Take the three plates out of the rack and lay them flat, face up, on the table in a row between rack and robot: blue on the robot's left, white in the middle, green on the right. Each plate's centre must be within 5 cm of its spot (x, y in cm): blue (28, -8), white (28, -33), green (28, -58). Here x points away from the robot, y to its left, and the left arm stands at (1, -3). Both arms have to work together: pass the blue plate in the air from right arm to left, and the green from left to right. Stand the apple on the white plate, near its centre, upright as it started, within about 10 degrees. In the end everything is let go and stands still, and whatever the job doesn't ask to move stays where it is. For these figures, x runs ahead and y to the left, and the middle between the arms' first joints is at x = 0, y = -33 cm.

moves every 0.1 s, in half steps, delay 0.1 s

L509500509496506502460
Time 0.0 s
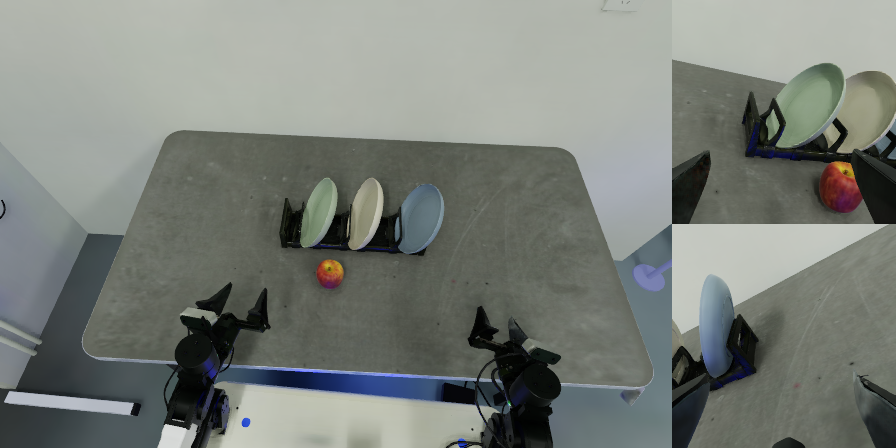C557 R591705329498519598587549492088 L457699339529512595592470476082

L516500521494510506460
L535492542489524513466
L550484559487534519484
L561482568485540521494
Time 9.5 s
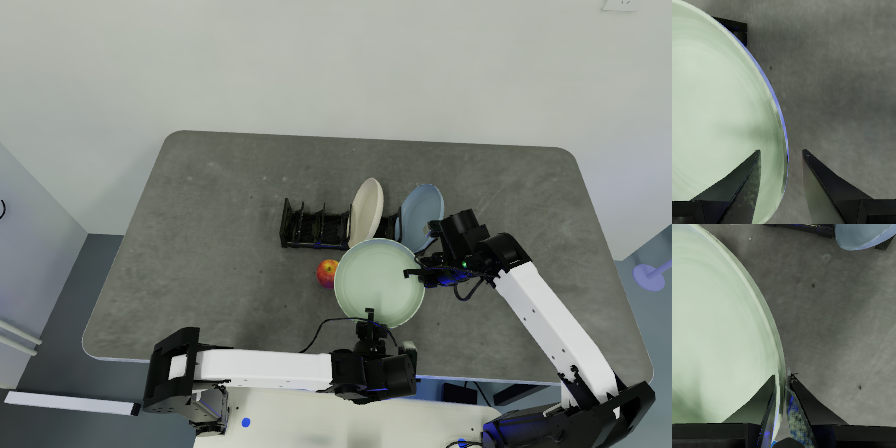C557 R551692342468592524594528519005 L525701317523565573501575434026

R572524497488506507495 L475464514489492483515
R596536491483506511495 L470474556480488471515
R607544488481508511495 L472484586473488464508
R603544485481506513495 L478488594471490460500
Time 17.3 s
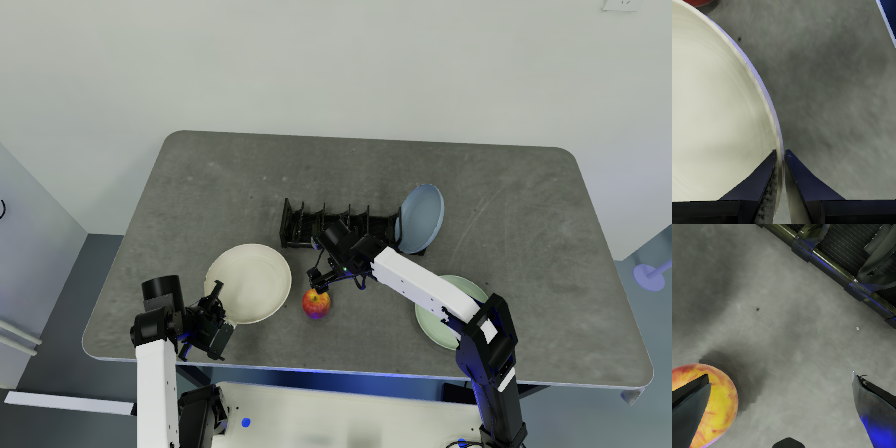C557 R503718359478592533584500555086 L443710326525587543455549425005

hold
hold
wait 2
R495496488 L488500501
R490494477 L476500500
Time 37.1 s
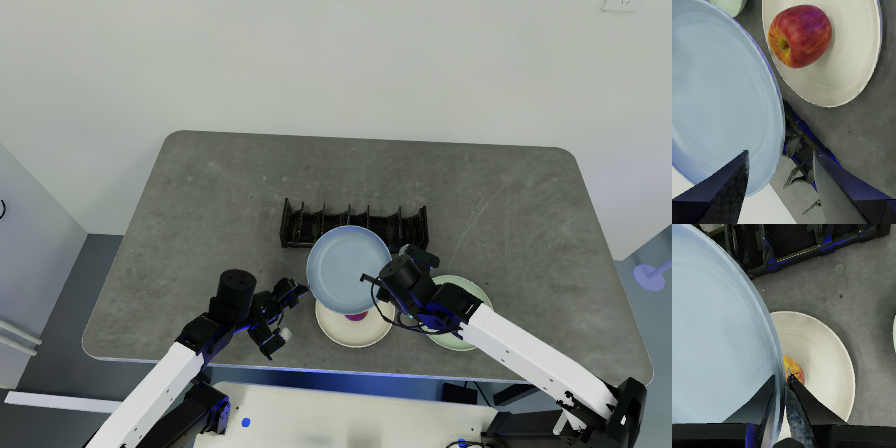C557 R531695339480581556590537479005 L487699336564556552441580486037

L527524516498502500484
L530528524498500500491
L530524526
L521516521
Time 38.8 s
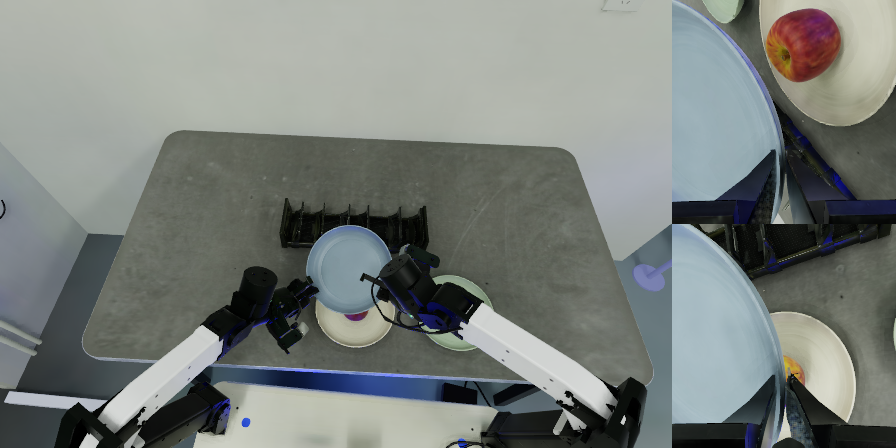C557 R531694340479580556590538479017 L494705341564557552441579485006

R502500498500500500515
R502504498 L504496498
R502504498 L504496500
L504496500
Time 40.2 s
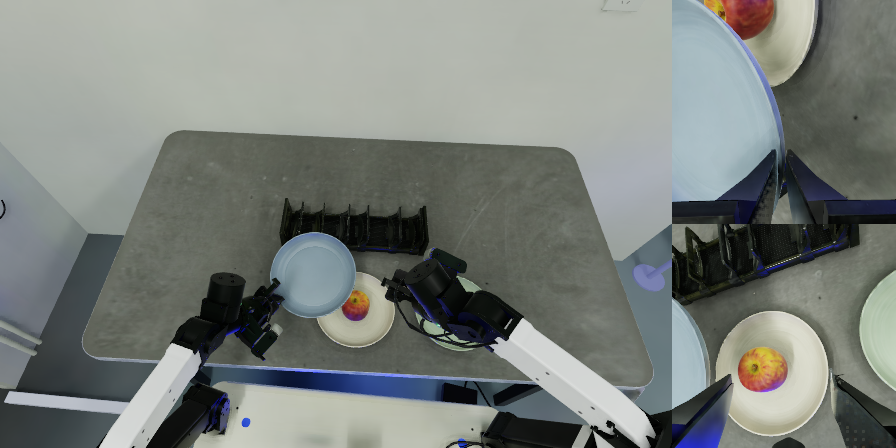C557 R544686333480580557590538478059 L468710335545572552443569455006

R536502493 L386534452465472514495
R514502497 L407548456469478512495
R504502498 L423564463474484508495
L446582474480490505495
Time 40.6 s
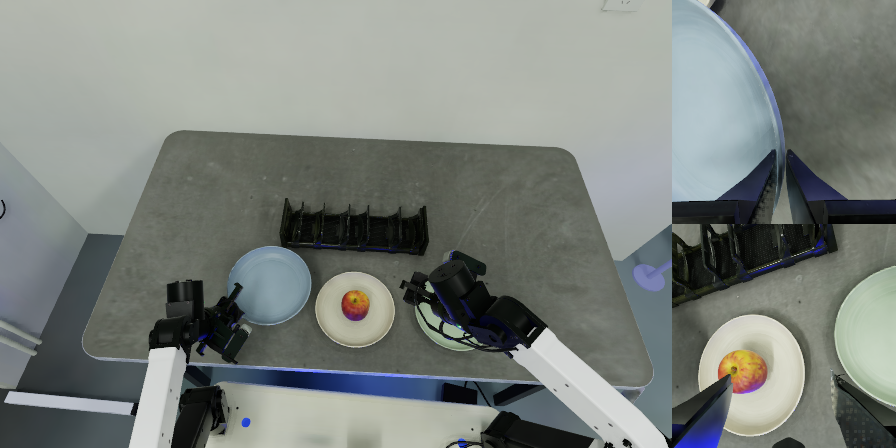C557 R548686332480580556590538479059 L447720328528585544450552431006

L461592483484494505495
L477572492492496503495
L484552497
L494530498
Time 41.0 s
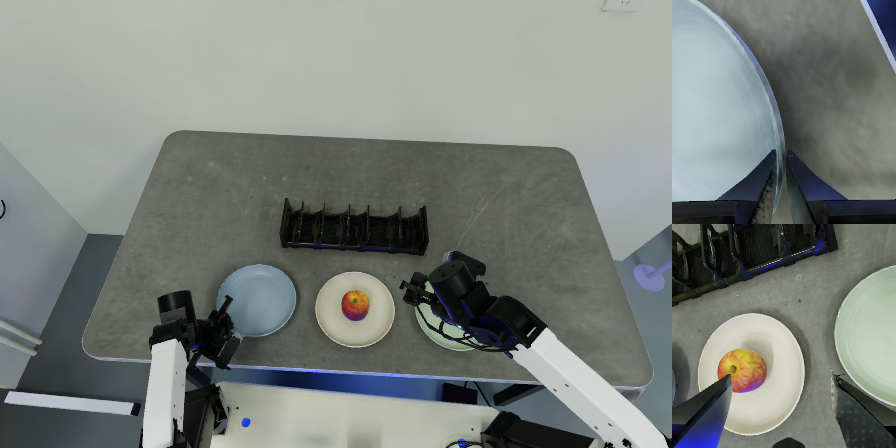C557 R548686332480580556590538479059 L442733327526588541452548426006

L500520496
L504510494498502500514
L503508492496502500513
L503508490494502500510
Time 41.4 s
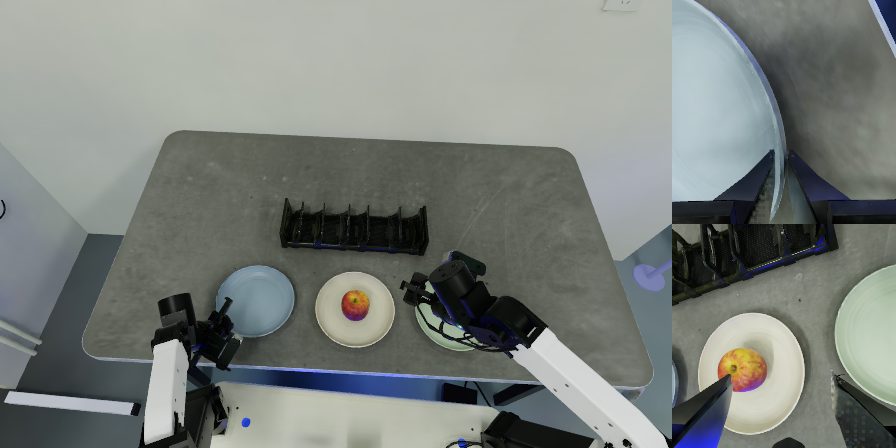C557 R548686332479580556590538479059 L442734327526587542451549428017

L501508490
L501506490
L501506490
L499504492
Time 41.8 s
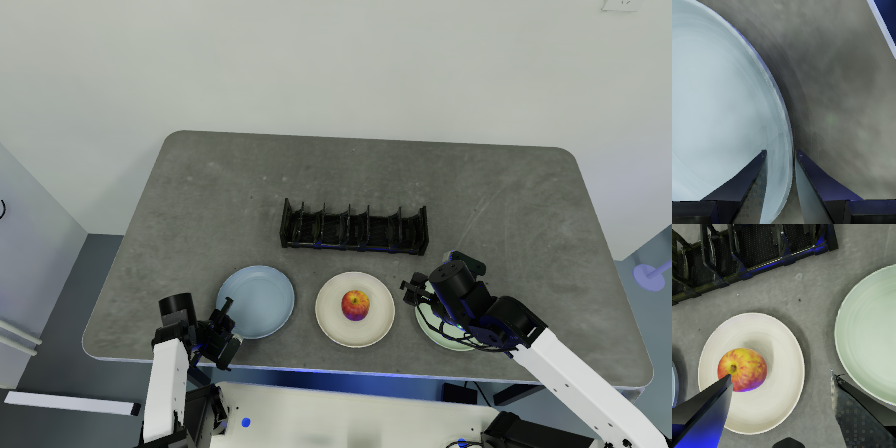C557 R548686332479580556590538479059 L442734327526588541451548427018

L497494488
L495482486
L491462483
L488448477
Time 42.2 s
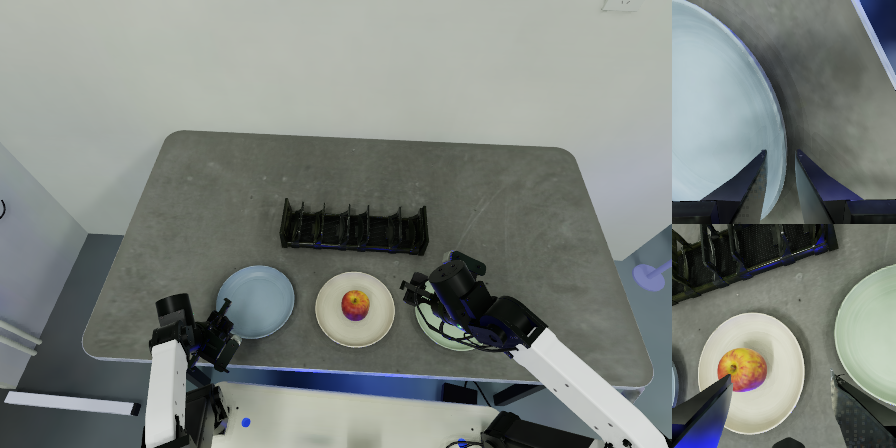C557 R548686332479580556590538479059 L440729325524588540451547426018

L494436478500502498540
L501430482498502496540
L503442490498502496529
L505458492498502496510
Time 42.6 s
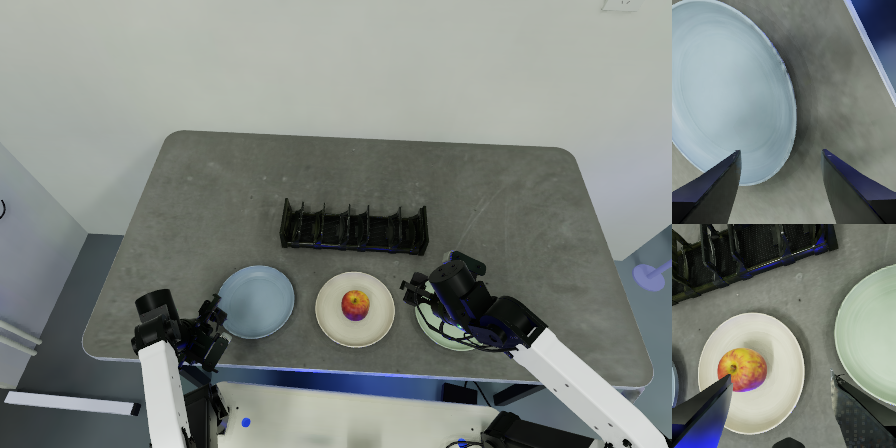C557 R548686332479580556590538479059 L439718323524588541451547427057

L506480494
L506492496
L504498498
hold
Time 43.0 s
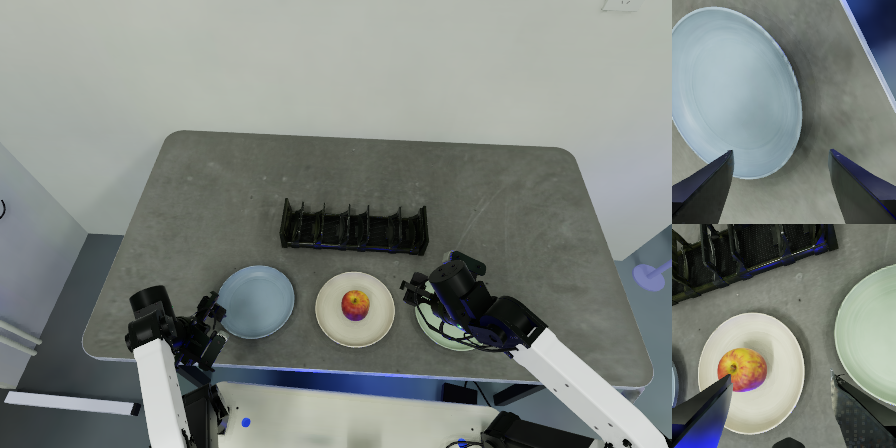C557 R548686332479580556590538479059 L439716322525588539451547427059

hold
hold
hold
hold
hold
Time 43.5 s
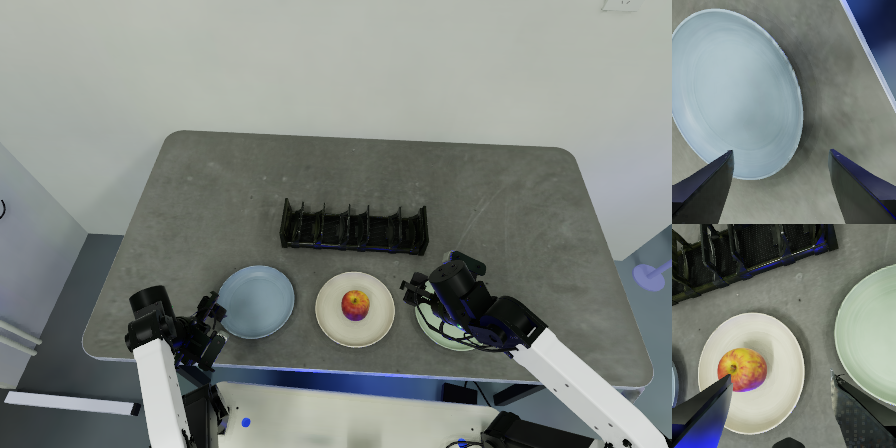C557 R548686332479580556590538479059 L439715322526588540451547427059

hold
hold
hold
hold
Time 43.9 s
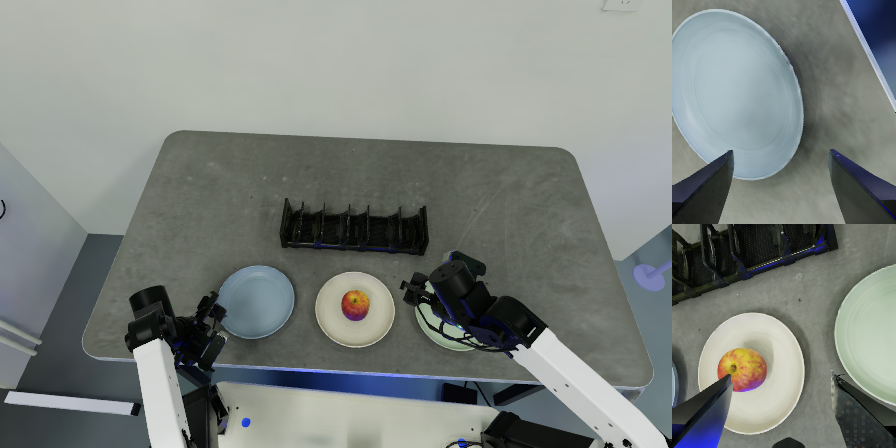C557 R548686332479580556590538479059 L439715322526588540451547427059

hold
hold
hold
hold
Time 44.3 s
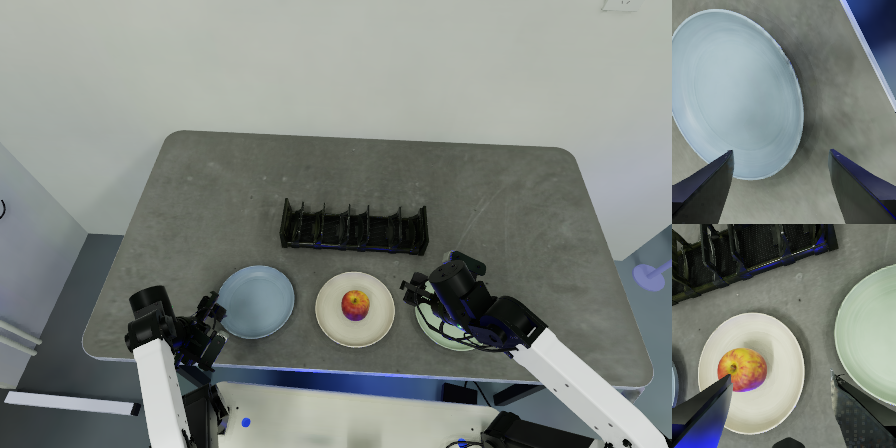C557 R548686332479580556590538479059 L439715322526588540451547427059

hold
hold
hold
hold
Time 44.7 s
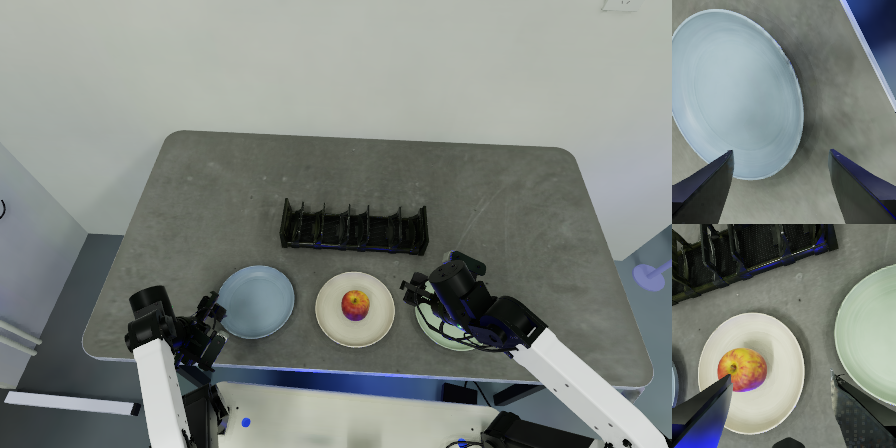C557 R548686332479580556590538479059 L439715322526588540451547427059

done
